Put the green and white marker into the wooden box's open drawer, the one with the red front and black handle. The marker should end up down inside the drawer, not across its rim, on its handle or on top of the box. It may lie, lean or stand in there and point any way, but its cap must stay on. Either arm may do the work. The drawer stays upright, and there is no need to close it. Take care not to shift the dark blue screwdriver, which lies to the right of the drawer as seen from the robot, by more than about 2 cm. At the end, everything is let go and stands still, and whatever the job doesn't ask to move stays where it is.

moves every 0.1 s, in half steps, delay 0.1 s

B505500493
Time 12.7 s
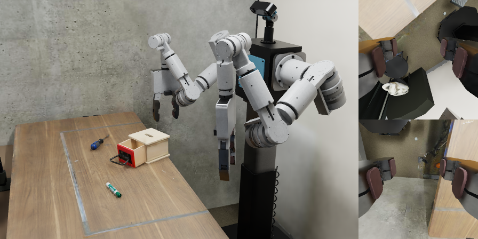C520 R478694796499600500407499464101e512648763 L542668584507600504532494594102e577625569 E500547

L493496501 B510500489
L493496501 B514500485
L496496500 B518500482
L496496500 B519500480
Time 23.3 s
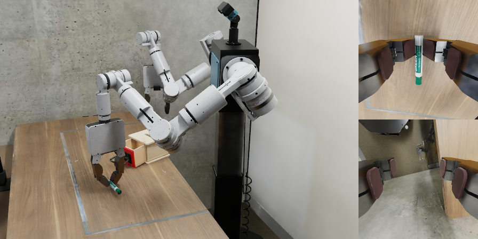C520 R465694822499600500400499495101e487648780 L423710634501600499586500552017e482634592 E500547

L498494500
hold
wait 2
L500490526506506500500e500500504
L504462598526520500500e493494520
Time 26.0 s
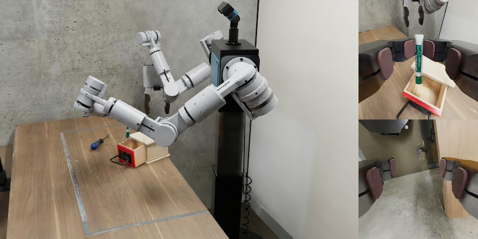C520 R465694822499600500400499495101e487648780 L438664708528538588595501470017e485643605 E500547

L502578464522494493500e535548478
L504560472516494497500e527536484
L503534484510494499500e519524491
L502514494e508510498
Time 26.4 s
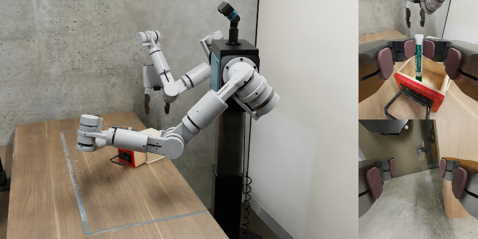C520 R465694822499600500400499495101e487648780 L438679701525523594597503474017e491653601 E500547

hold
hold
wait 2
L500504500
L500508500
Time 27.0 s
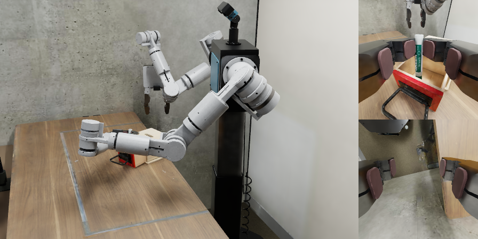C520 R464694821499600500400499495101e487648780 L439680701524522595597503475017e493654600 E500547

L500508500
L500508500
L500508500
L500506500
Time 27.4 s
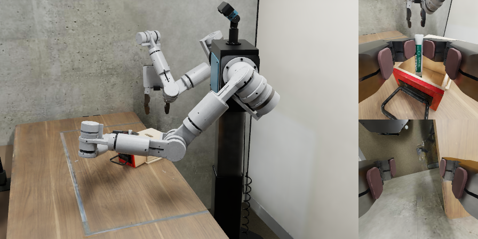C520 R464694821499600500400499495101e487648780 L439681701524521595597503475017e493654600 E500547

L500506500
L500506500
L500504500
L500504500
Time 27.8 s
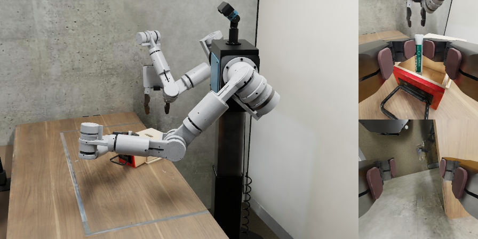C520 R464694821499600500400499495101e487648780 L439682701524521595597503475017e493654600 E500547

L498506500
L500504500
L500504500
L500506498
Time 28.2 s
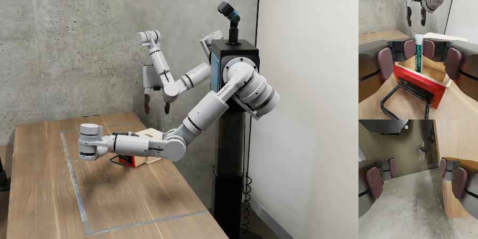C520 R464694821499600500400499495101e487648780 L438683700524521595597503475017e492654600 E500547

L500504498
L500504500
L500504500
hold
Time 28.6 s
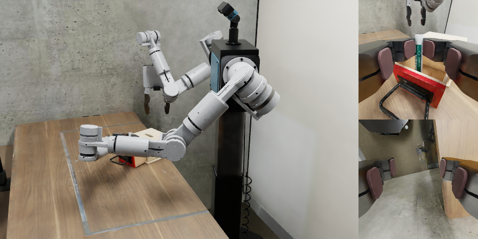C520 R464694821499600500400499495101e487648780 L439684700524521595597503475017e492654600 E500547

hold
hold
hold
L500498500500502500525
L500494500500500500525
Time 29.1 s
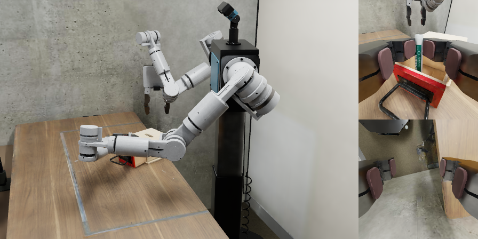C520 R464694821499600500400499495101e487648780 L438684700524521595597503475027e492654600 E500547

L498482498500500500506
L498476494
L498476494
L498476494
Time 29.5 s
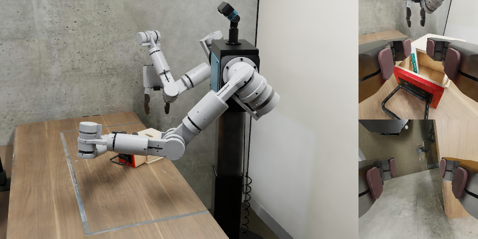C520 R464694821499600500400499495101e487648780 L438681700524522595597502475041e492653600 E500547

L498476494
L498474494
L498474494
L496474494
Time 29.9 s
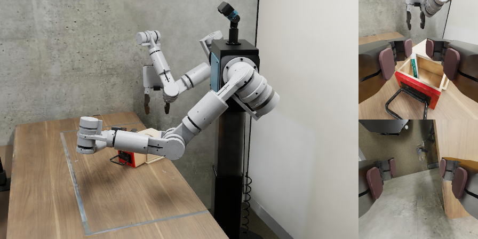C520 R464694821499600500400499495101e487648780 L438676699524522595597502475040e491652599 E500547

L497474492
L498476494
L500488496
hold
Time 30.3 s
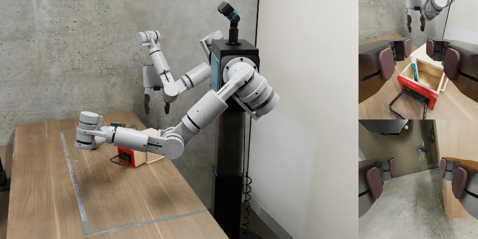C520 R464694821499600500400499495101e487648780 L438670697524522595597503475041e491651599 E500547

hold
hold
hold
hold
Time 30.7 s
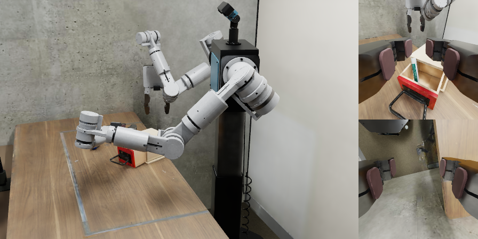C520 R464694821499600500400499495101e487648780 L438670697524522595597503474040e491651598 E500547

hold
hold
hold
hold
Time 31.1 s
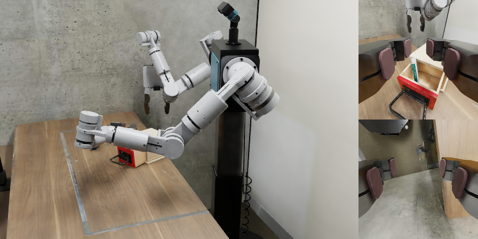C520 R464694821499600500400499495101e487648780 L438670697524522595597503474042e491651598 E500547

hold
hold
hold
hold
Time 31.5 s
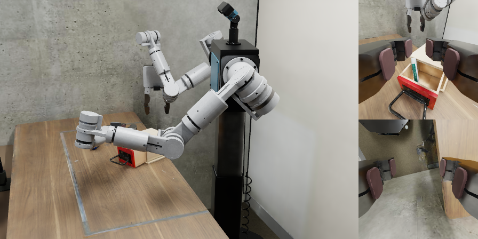C520 R464694821499600500400499495101e487648780 L438670697524522595597503474039e491651598 E500547

hold
hold
hold
hold
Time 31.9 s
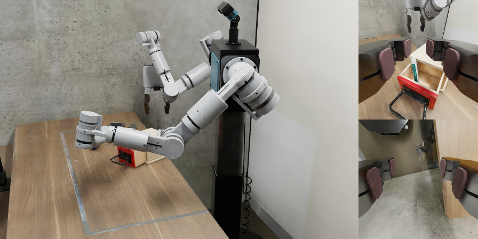C520 R464694821499600500400499495101e487648780 L438670697524522595597503474042e491651598 E500547

hold
hold
hold
hold
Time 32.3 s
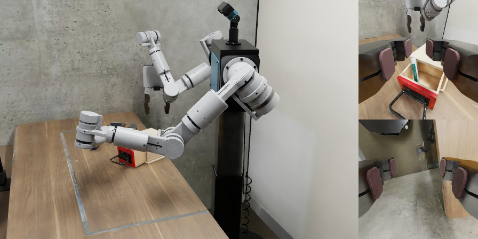C520 R464694821499600500400499495101e487648780 L438670697524522595597503474040e491651598 E500547

done
